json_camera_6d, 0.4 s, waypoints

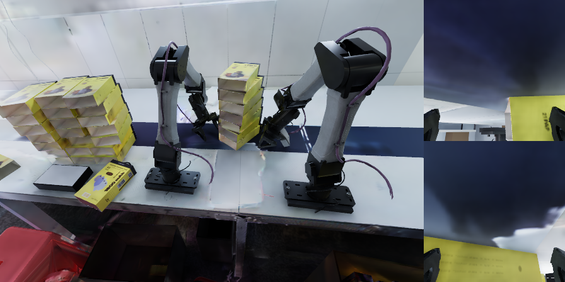R 217 -10 822, -45 57 68, -26 65 -72, 90. L 2 -32 873, 45 88 18, 75 -47 46, 90. Camera 572, -8 -76 -65
{"right": {"position": [0.217, -0.010, 0.822], "rotation": [0.853, 0.502, 0.144, -0.260, 0.647, -0.717], "gripper": 0.090}, "left": {"position": [0.002, -0.032, 0.873], "rotation": [-0.489, 0.072, 0.869, 0.750, -0.474, 0.461], "gripper": 0.090}}

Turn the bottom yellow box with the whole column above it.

{"right": {"position": [0.209, -0.018, 0.832], "rotation": [0.856, 0.496, 0.145, -0.250, 0.643, -0.724], "gripper": 0.090}, "left": {"position": [0.013, -0.026, 0.865], "rotation": [-0.512, 0.077, 0.856, 0.728, -0.491, 0.479], "gripper": 0.090}}
